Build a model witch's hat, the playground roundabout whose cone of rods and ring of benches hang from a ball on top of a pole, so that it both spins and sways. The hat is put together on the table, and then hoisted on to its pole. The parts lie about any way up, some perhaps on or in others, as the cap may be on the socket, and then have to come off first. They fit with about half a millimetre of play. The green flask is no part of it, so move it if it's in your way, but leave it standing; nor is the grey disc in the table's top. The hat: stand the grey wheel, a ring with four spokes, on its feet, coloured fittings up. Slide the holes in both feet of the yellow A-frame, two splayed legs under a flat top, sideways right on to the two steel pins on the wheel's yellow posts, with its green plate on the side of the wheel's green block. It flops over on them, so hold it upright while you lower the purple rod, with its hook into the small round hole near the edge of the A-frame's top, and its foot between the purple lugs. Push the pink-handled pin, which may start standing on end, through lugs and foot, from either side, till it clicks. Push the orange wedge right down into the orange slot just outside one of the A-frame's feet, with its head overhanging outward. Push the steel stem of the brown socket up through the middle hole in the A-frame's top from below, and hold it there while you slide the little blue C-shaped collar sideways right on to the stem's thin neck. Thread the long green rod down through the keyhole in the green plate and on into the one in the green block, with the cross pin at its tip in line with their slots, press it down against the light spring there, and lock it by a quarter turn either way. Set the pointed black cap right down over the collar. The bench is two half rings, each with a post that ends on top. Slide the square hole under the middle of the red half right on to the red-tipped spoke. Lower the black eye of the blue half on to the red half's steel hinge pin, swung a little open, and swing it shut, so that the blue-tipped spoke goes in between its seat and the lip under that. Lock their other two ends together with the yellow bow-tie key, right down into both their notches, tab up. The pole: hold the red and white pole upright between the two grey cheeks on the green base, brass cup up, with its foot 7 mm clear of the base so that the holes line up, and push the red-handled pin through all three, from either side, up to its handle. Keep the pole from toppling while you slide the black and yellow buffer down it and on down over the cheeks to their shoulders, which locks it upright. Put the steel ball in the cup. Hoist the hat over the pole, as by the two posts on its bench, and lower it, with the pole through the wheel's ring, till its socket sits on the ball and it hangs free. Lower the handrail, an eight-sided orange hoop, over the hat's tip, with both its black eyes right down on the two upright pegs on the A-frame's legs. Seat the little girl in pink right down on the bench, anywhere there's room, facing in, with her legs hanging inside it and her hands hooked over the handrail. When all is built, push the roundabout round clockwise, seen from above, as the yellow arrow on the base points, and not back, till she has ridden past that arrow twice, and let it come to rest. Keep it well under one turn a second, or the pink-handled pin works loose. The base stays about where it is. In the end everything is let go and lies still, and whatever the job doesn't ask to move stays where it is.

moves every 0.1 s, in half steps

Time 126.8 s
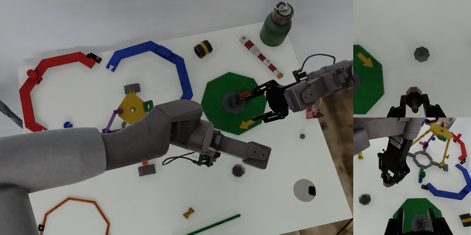C571 R544701321421560488465471589043e637632267 L526724302527596504466514407029e440625269

R483526428475514554500 L503462517522558500490e497468493
R475528440482510539500e509538483 L505462517522558500490e491478492
R466534453485508524500e500532500 L508464514519558497490
R465520471493502513500 L507462516521558498490
R475516483 L503462519521558498490
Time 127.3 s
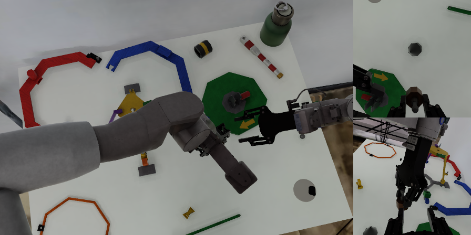C571 R538707311407536490479473594043e638638264 L527716305531595506423529443029e439619268

R485506495 L503462519521558498490
R493502495 L502462521521556498490e491496496
R499500496 L505468517516546499490e490504498
L508472512513538498490
L507480507509524498490
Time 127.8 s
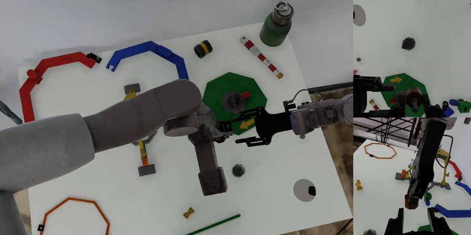C571 R536707311407535489479473594043e638639265 L528710308534594506407534485029e438617267

L505484505505514497490
L506490503502506498490
L504492503
L504492503
L504494501
